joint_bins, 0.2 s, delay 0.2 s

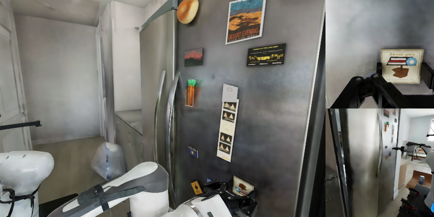R joints 68 -93 -91 -111 -12 176 -83, 617 -476 1102, 100 7 -1, -7 100 0, 60. Camera 187 -719 1416, 51 84 -16, 85 -52 1

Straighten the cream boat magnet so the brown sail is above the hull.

127 129 128 127 128 128 128 59
